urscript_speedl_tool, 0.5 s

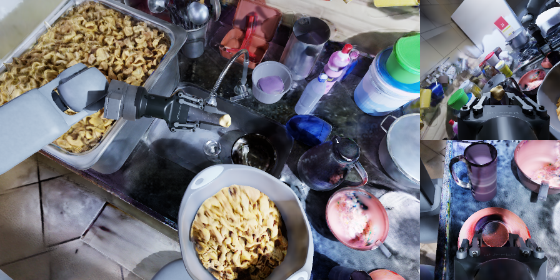R 540 870 -129, -44 85 29, 56 1 83, 50. L 32 538 276, 97 24 -9, -23 65 -73, 29. Camera 926, 1 92 39, 100 -1 0

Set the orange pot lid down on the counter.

speedl(in_tool([-0.001, 0.001, 0.000, 0.00, 0.00, 0.00]), a=5) # right
rq_move(140) # right
speedl(in_tool([0.003, 0.002, 0.003, -0.01, 0.01, 0.01]), a=5) # left
rq_move(191) # left
